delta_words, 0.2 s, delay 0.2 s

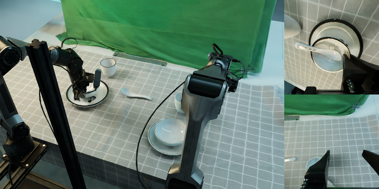R 289 705 827, 19 85 49, 92 1 -38, 98. L -253 786 866, 0 97 23, -4 23 -97, 9. Camera 838, 0 67 74, 100 0 0

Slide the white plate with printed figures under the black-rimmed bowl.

R right 4 down 1 near 1 cw 1 open 1 L right 0 tipaway 0 close 9
